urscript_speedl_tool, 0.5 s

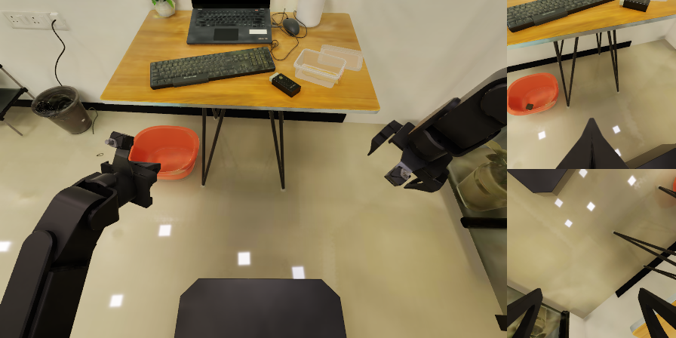R 305 428 257, -12 99 11, -66 -16 73, 99. L -213 427 256, 29 56 78, 94 0 -35, 0. Base. Camera 519, 0 86 51, 100 0 0

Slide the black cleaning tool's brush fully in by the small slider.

speedl(in_tool([0.000, 0.000, 0.000, 0.00, 0.00, 0.00]), a=5) # right
rq_move(2) # right
speedl(in_tool([0.000, 0.000, 0.000, 0.00, 0.00, 0.00]), a=5) # left
rq_move(255) # left
set_base([0.044, 0.023, 0.000])
